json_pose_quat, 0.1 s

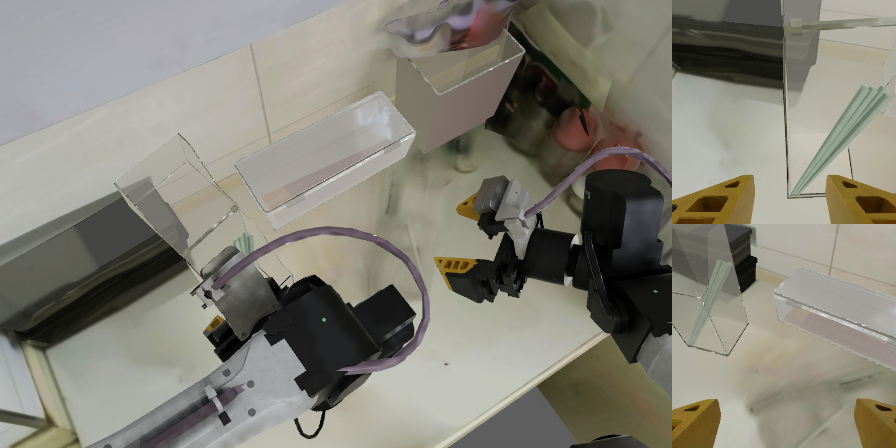R 297 -188 198, 53 74 -42, 81 -58 -1, 70. L 252 80 192, 61 47 -64, 59 -81 -3, 35. Camera 56 -1 806, 42 -7 -91, -17 -99 0
{"right": {"position": [0.297, -0.188, 0.198], "rotation": [0.249, -0.749, -0.383, -0.479], "gripper": 0.070}, "left": {"position": [0.252, 0.080, 0.192], "rotation": [0.145, -0.864, -0.275, -0.396], "gripper": 0.035}}

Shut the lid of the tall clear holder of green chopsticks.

{"right": {"position": [0.298, -0.185, 0.199], "rotation": [0.255, -0.749, -0.382, -0.477], "gripper": 0.073}, "left": {"position": [0.253, 0.081, 0.188], "rotation": [0.147, -0.864, -0.274, -0.395], "gripper": 0.034}}
